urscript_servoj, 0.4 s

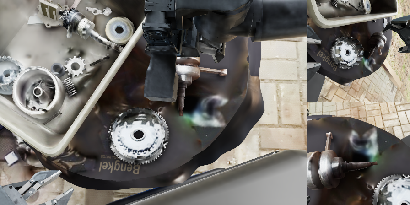R joints -62 -35 85 -105 25 7 102, 364 -123 94, -15 -28 -95, 43 85 -32, 107. L joints -14 105 -69 -145 41 -2 -7, 200 184 132, 26 -72 -64, -94 -34 0, 32. Camera 157 22 797, 20 -7 -98, -31 -95 0
servoj([-1.0796, -0.6097, 1.4872, -1.8379, 0.4379, 0.1287, 1.7831]) # right
rq_move(0) # right
servoj([-0.2444, 1.8347, -1.2074, -2.5270, 0.7150, -0.0362, -0.1275]) # left
rq_move(179) # left

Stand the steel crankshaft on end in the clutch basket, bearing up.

servoj([-1.2082, -0.5398, 1.6447, -1.7795, 0.3597, 0.0766, 1.7469]) # right
